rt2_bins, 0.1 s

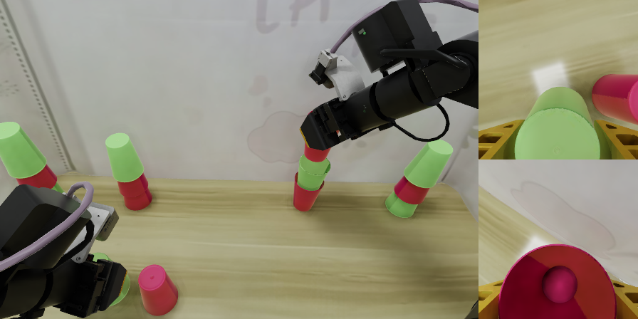R 311 -120 220, 54 32 -78, 51 -86 0, 59. L 123 246 103, 47 -16 -87, -31 -95 1, 47. Camera -84 56 544, 70 -6 -71, -6 -100 2

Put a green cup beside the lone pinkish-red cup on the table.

0 128 128 128 128 128 128 128 128 128 125 128 128 128 157
